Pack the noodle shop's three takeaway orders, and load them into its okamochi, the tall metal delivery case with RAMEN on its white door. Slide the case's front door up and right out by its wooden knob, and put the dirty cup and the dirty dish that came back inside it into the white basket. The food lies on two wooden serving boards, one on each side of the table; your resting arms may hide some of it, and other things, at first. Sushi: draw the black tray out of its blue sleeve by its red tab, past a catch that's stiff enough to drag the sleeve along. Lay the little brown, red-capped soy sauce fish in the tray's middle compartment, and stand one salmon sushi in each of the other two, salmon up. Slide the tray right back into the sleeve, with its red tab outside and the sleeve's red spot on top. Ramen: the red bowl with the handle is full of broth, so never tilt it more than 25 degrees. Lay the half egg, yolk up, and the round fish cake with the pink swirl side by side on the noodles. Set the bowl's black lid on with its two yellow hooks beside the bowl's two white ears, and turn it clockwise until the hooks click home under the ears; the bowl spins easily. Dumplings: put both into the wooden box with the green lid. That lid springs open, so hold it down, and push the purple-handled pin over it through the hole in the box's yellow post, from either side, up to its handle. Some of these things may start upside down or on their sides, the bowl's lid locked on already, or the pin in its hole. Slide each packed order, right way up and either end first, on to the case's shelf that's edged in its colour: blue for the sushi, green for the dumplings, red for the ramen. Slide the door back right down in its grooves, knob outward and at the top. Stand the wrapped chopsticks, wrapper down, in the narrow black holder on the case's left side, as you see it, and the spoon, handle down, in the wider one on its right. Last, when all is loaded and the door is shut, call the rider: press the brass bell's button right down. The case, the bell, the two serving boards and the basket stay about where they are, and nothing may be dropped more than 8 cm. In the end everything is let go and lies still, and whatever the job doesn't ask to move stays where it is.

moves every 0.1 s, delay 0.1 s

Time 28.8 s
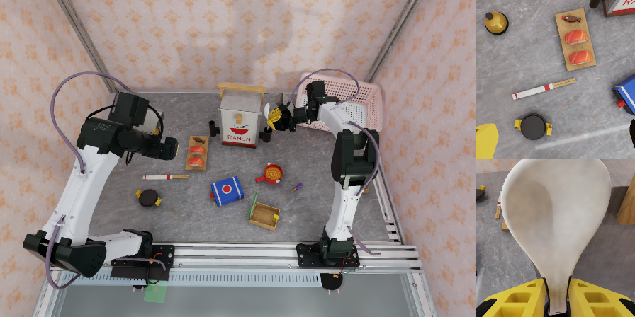C560 R529693400408537511513502599017 L441668355510588546598500479093

R500496501
R500498502
hold
hold
hold
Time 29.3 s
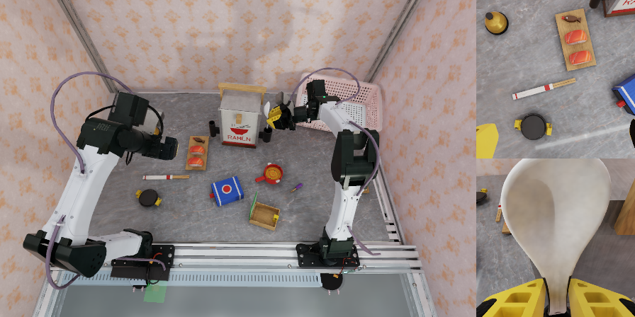C560 R529692400408536511512501599017 L441668355510588546598500479093

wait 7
R501501504502505499500
R503502509504510498500
R503510506503510498500
R503511500503509498500
R502506500505507498500
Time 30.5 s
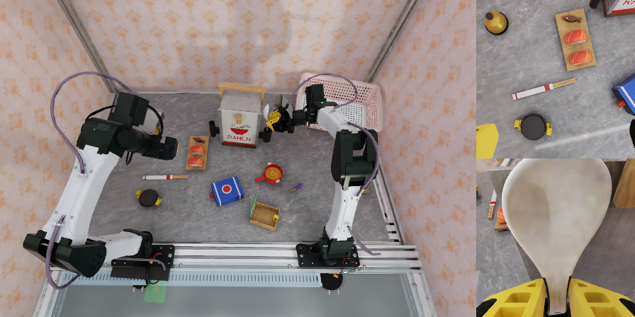C560 R529699401409538516518503598017 L441668355510588546598500479093

R502503499505505499500
R502500500505503499500
R502496500505502499500
R502498499504502499500
R502501497502502499500
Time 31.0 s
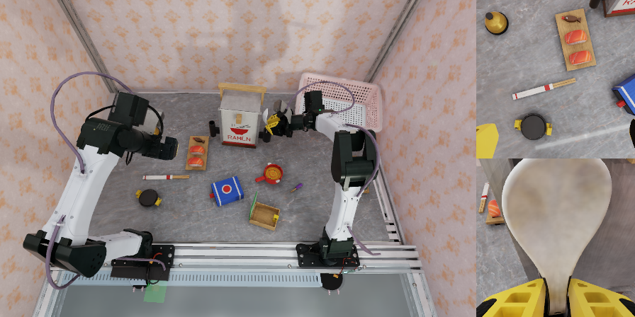C560 R529703401409538518520501598017 L441668355510588546598500479093

R502503497
R502505496
R502507496
R502507496500502499500
R502505497
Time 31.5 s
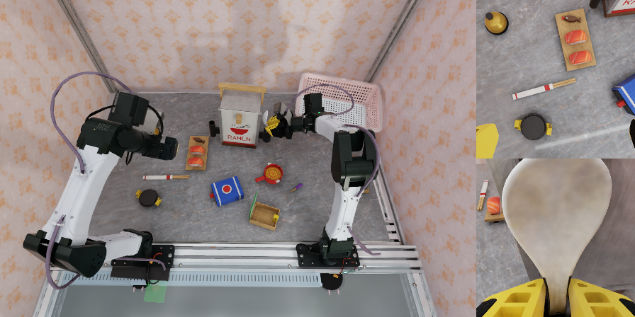C560 R529705401409538519520500598017 L441668355510588546598500479093

R502503497
R502504497
R502504496
R502504496
R502504496
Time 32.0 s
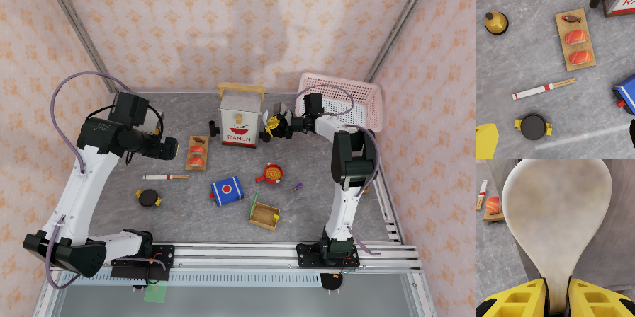C560 R529705401409537519521500598017 L441668355510588546598500479093

R502501497
R502498499
R502498499
R502498499
R502498499
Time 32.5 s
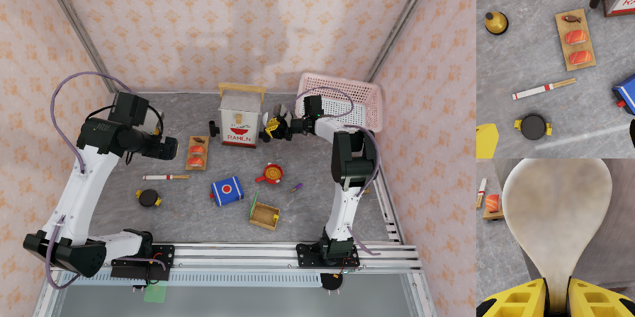C560 R529706400410538520522500598017 L441668355510588546598500479093

R501498499
R501498499
R500498499
R500498499
R500498499
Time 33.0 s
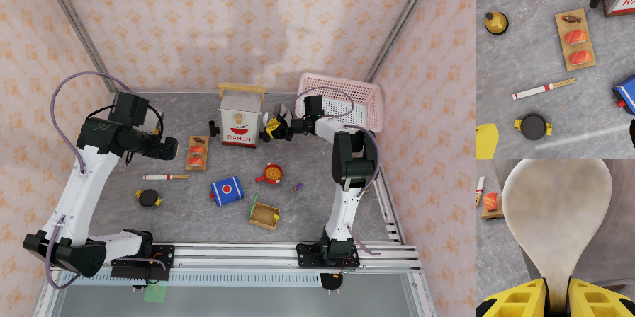C560 R529706400410539521522500597017 L441668355510588546598500479093

R500498498
R500498499499499500516
R500498499500499500516
R500498500500499500510
R500498501
R500498502
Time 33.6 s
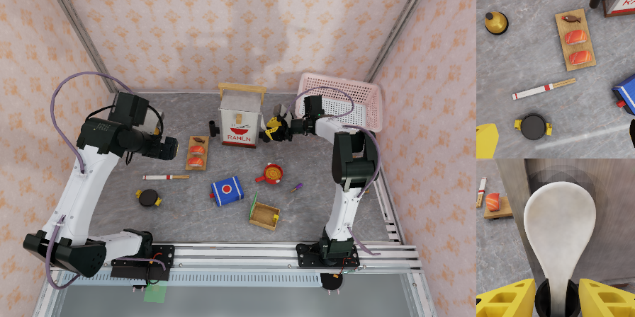C560 R529706400410539520522501597031 L441668355510588546598500479093

R500498502
R506496499
R511495495500498501500
R521490493
R529485492
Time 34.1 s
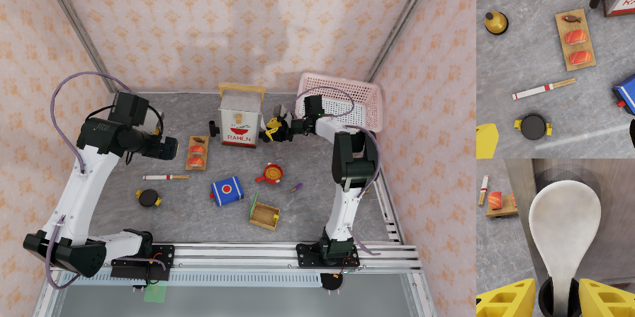C560 R531706398410540518521502598031 L441668355510588546598500479093

R532481495502501502500
R529479498503501502500
R516483498503500503500
R506488498502498503500
R501493497501498503500
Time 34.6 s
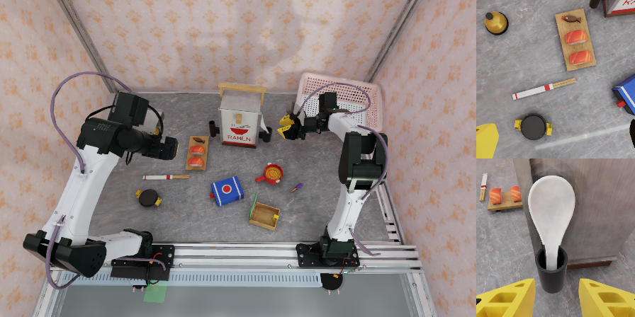C560 R540702398411541521523500597031 L441668355510588546598500479093

R500494498501498503500
R499493496501501502494
R497492494501504502494
R496491482500507501500
R495493473499510501500
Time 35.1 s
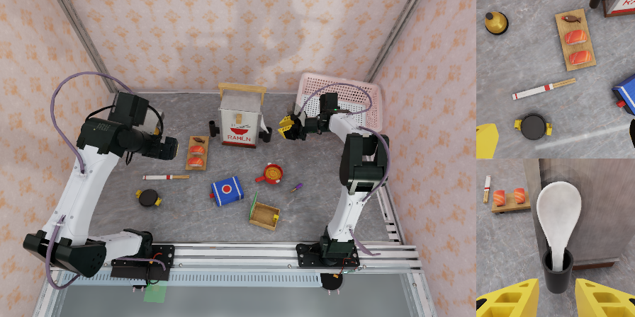C560 R540699395411540523525501597026 L441668355510588546598500479093

R494495468498511500500
R493497468498512499500
R493498470498512498500
R494500470498513498500
R495500470498514498500
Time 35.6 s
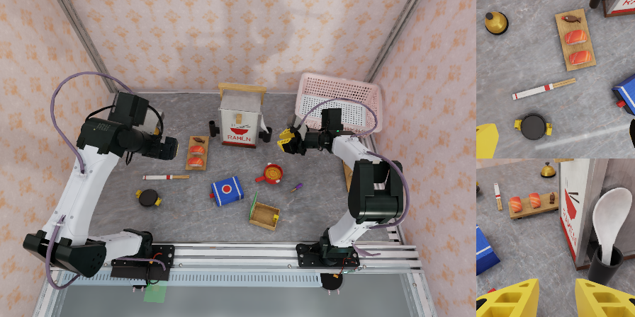C560 R537696377414541530535504594026 L441668355510588546598500479093

R495501470497514498500
R496501471497515498500
R497502471496515498500
R498503471496516498500
R499504471495517497500
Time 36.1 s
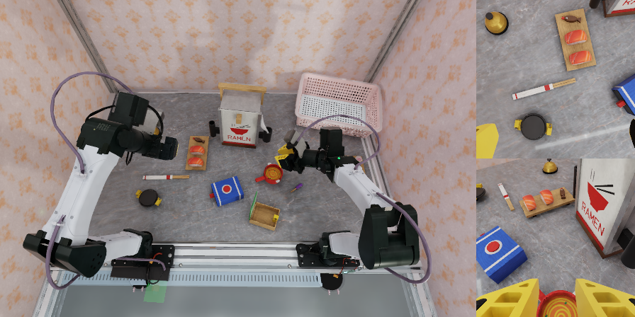C560 R534693360419544539546506588026 L441668355510588546598500479093

R502506472495519497500
R504508473493521497500
R508512475491526496500
R511514478490531496500
R511515480490535496500
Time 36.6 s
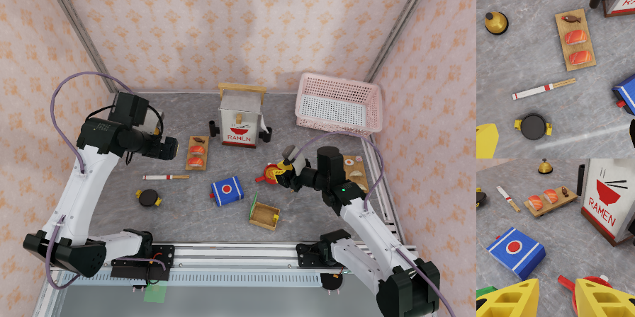C560 R531690345427546551560505580026 L441668355510588546598500479093

R512516482491539497500
R510517482491542497500
R511516482492546498500
R512512484493546499500
R513502487497546500500
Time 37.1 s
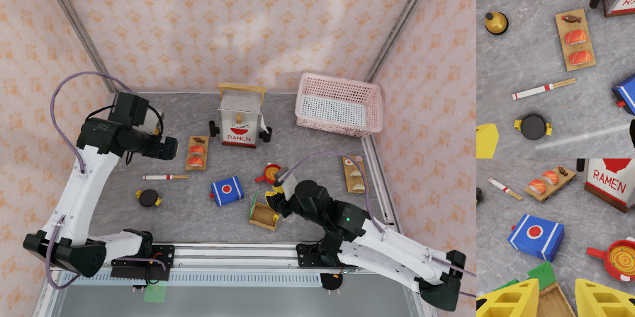C560 R526695326444557560577510563026 L441668355510588546598500479093

R515492500502540503500
R511489497503538504500
R509491491502536503500
R505489491504527504500
R502492488504526502500
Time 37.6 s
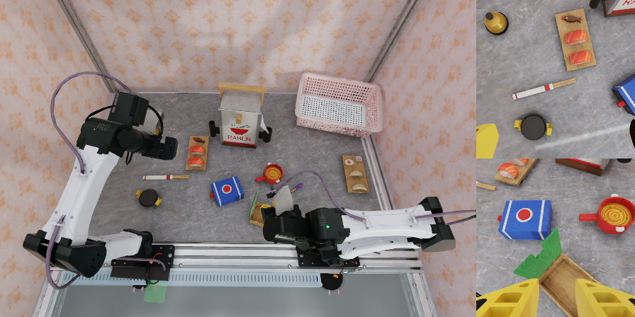C560 R522694316466565569593510536026 L441668355510588546598500479093

R503494485504527500500
R500490487505521501500
R494494488505521500500
R496499491504522498500
R489502502502523497500
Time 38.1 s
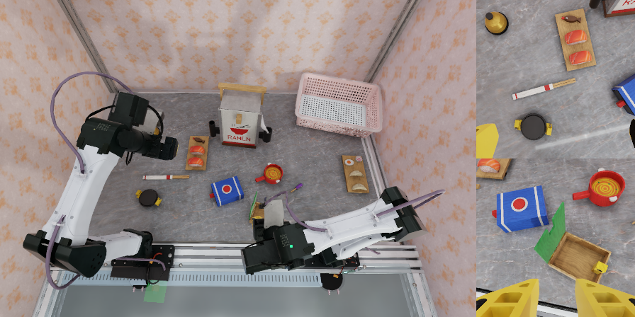C560 R519693308485568572599509512026 L441668355510588546598500479093

R489511514501524496500
R495516528500525495500
R497517535500526494500
R499513525502518494500
R500513522502513494500
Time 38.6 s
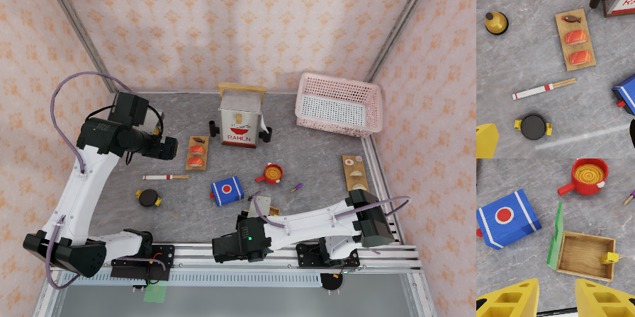C560 R513698315508573568598507481026 L441668355510588546598500479093

R501513521503511494500
R500513522503511494500
R499513522503510495500
R499510516504506496500
R501509514505504496500
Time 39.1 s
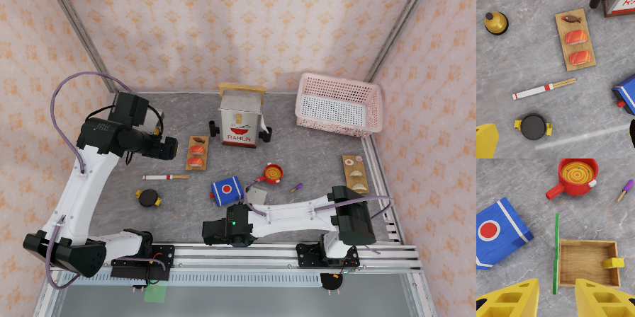C560 R513702320518574565595503470026 L441668355510588546598500479093

R501509513505503497500
R502510514505502496500
R503511515505502496500
R504513514505501495500
R506514514505501494500
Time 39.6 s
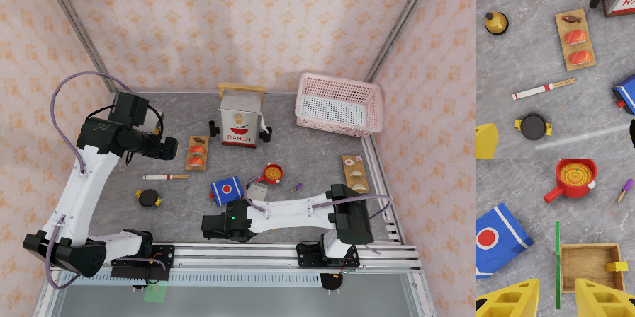C560 R513702322519575564594505467026 L441668355510588546598500479093

R507513512505500493500
R506512511505500493500
R505510509506499493500
R506510509506500493500
R506510509506500493500
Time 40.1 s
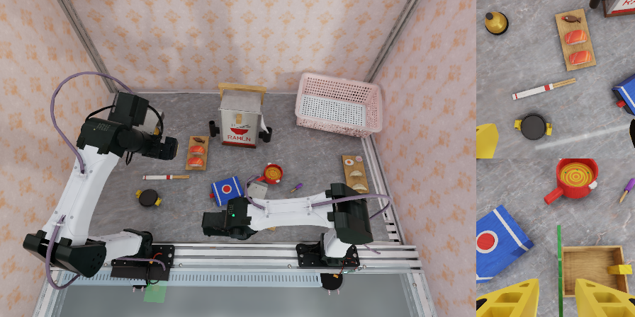C560 R513703323519575564594505467026 L441668355510588546598500479093

R506510509506500493500
R505507508505500494500
R502502507505499497500
R500498505504499499500
R500498503
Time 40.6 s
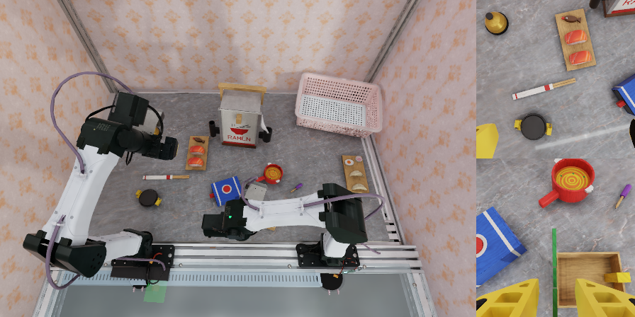C560 R514706325523571567594500467026 L441668355510588546598500479093

R500498501
hold
hold
hold
R498505504499499501500
R496510509500498502500
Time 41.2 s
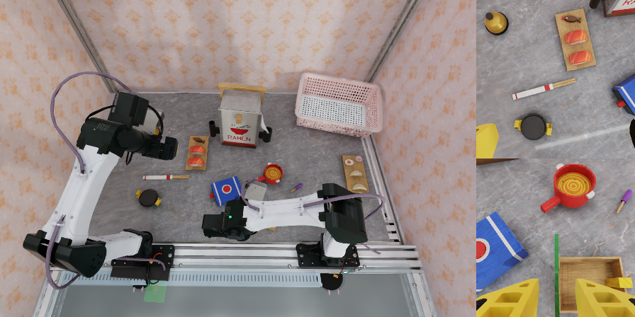C560 R514706325523570568595501467026 L441668355510588546598500479093

R498514512
R499514513
R498511511500498503500
R496507509500498503500
R497503507500499503500
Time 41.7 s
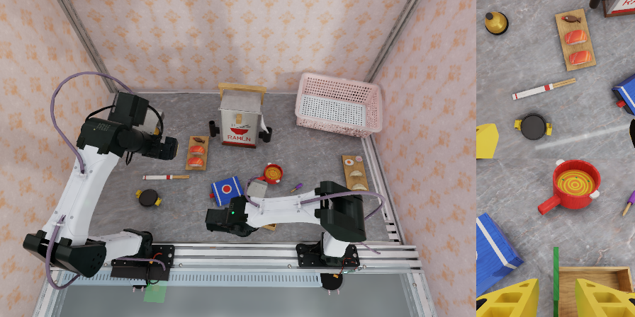C560 R516712330523570567595499468026 L441668355510588546598500479093

R498502506
R501502505500500502500
R503503505
R502502506500500501500
R501500504
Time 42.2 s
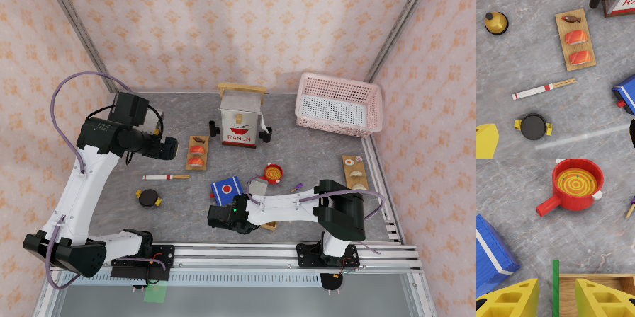C560 R517714332524570567595498468026 L441668355510588546598500479093

R498498503
R498497501
R498497501
R498497501
R498497501
R499497501
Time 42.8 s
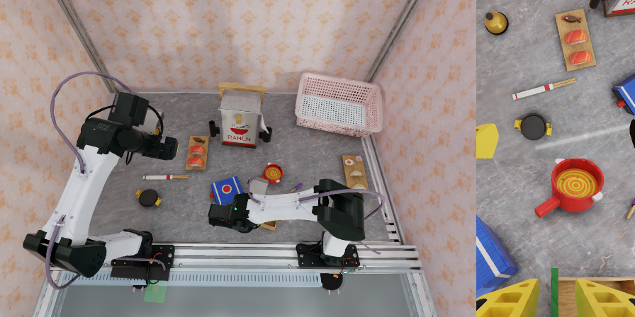C560 R517714332524570567595498468026 L441668355510588546598500479093

R499497500
R499497500
R499497500
R499497500
hold
